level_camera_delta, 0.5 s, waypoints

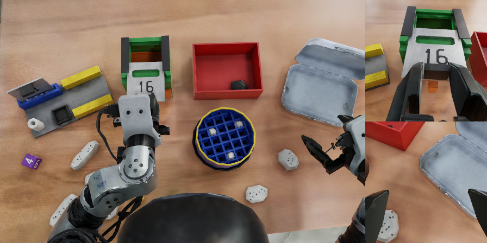R 281 598 139, -38 60 71, 89 2 46, 82. L -74 574 196, -2 42 91, 100 -4 4, 26. Camera 689, 0 97 25, 100 0 0

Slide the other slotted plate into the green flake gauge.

R500500500500500500501 L500500504500499499474
